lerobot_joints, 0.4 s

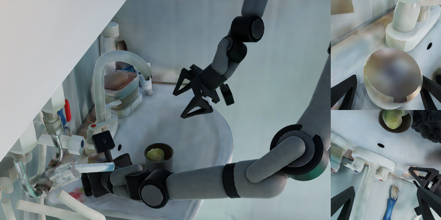R joints -106 22 -115 -110 -59 4 -44, 417 12 257, 69 8 -72, -38 89 -26, 79. L joints -30 35 -37 -66 35 -5 -38, 598 169 142, 58 -71 -41, -77 -63 0, 79. Camera 312 909 830, 14 -82 -55, -99 -16 0
{"right_j1.pos": -106.1, "right_j2.pos": 21.9, "right_j3.pos": -115.5, "right_j4.pos": -110.5, "right_j5.pos": -58.8, "right_j6.pos": 4.4, "right_j7.pos": -43.6, "right_grip.pos": 88, "left_j1.pos": -30.3, "left_j2.pos": 35.4, "left_j3.pos": -36.8, "left_j4.pos": -65.9, "left_j5.pos": 34.7, "left_j6.pos": -4.6, "left_j7.pos": -38.3, "left_grip.pos": 88}

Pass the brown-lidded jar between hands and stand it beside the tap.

{"right_j1.pos": -106.1, "right_j2.pos": 21.9, "right_j3.pos": -115.5, "right_j4.pos": -110.6, "right_j5.pos": -58.8, "right_j6.pos": 4.4, "right_j7.pos": -43.6, "right_grip.pos": 89, "left_j1.pos": -30.2, "left_j2.pos": 38.2, "left_j3.pos": -37.8, "left_j4.pos": -68.8, "left_j5.pos": 36.6, "left_j6.pos": -4.0, "left_j7.pos": -37.4, "left_grip.pos": 91}
